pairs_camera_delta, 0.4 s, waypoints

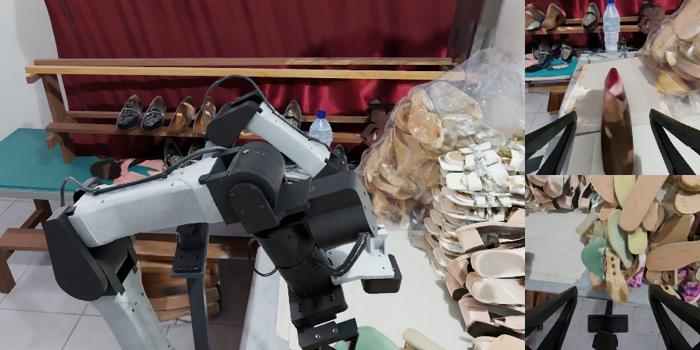R 99 189 568, 45 74 50, 3 54 -84, 98. L 154 57 1142, 9 0 100, 99 5 -9, 97. Camera 763, 0 -85 -52

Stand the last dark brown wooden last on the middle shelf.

R: position x=+0 y=+0 z=+0 | L: position x=+6 y=+48 z=+66 rotation rx=+0.5 ry=-1.0 rz=+0.9 grip=+1
